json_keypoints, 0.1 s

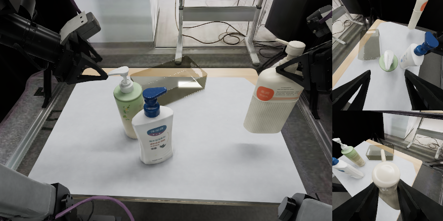R 279 -237 283, 66 53 -54, 60 -80 -5, 35. L 294 177 271, 30 -67 -68, -91 -41 0, 68. Camera -77 -2 543, 66 5 -75, 4 -100 -3
{"right": {"points": [200.2, -299.9, 347.8, 262.6, -215.1, 284.1, 295.3, -258.7, 281.5]}, "left": {"points": [258.5, 257.1, 352.6, 254.2, 159.1, 270.7, 334.2, 195.1, 270.4]}}

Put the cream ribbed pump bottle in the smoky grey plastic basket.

{"right": {"points": [203.5, -300.6, 363.0, 278.5, -225.9, 305.5, 291.1, -241.4, 305.3]}, "left": {"points": [258.5, 257.3, 352.3, 254.9, 159.4, 270.7, 333.6, 194.7, 270.4]}}
